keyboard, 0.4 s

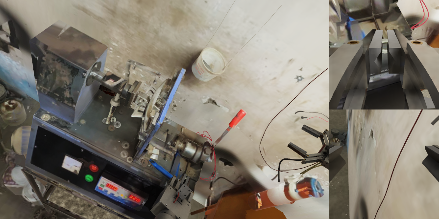R 712 612 381, -60 38 70, 63 -32 71, 82. L 297 699 203, 49 59 64, 79 1 -61, 5. Camera 745, 27 81 52, 95 -31 0

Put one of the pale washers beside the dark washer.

L> d11 f12 s1 k1 z21
